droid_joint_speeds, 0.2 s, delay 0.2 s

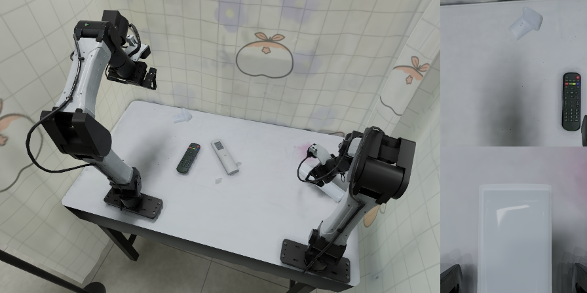R joints -8 100 52 -32 -25 -66, 319 -283 21, 21 39 -90, 87 -49 -2, 75. L joints 14 76 98 -85 5 12, 270 358 319, 46 2 -89, 1 -100 -1, 98. Camera -295 -103 812, 61 20 -77, 31 -95 1

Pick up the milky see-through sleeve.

[-0.01, 0.00, 0.00, -0.01, 0.00, -0.02, 0.25, 0.00, 0.00, 0.00, 0.00, 0.00, 0.00, 0.00]
